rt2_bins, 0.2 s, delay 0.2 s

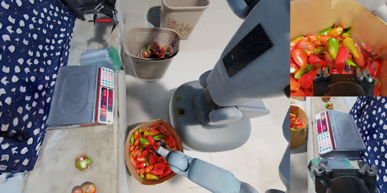R 582 -378 235, 45 54 -71, 89 -22 40, 87. L 340 191 -240, 28 -36 -89, -61 -78 12, 56. Camera 418 247 750, -4 -39 -92, -100 9 0

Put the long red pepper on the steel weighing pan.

0 128 128 128 128 128 128 38 131 124 119 128 128 128 121
